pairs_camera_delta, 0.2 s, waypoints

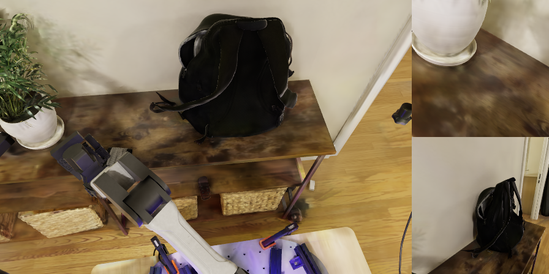R -380 66 1060, -49 -39 78, 75 -64 15, 70. Camera 999, 1 -54 -84

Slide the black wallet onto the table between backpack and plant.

position x=+11 y=-7 z=-7 rotation rx=-0.1 ry=+0.2 rz=+0.0 grip=-1
